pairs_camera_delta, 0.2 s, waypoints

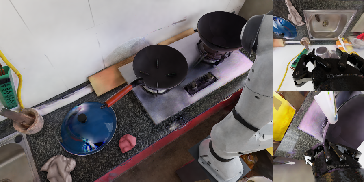R 640 -314 1017, -29 35 89, -88 -46 -10, 5. L -611 300 473, -25 7 96, -85 46 -26, 88. Camera 971, 0 -49 -87

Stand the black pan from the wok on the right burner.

R: position x=-1 y=+7 z=+6 rotation rx=-0.8 ry=-0.8 rz=+0.4 grip=-4
